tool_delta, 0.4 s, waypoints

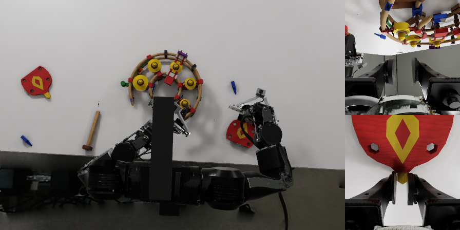R 277 1536 231, 5 98 17, -92 -1 38, 16. L 32 1421 251, 55 50 67, -76 -4 65, 31. Camera 1560, 0 99 15, 100 0 0

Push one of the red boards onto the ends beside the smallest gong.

R488495444502498499484 L500500500500500500501
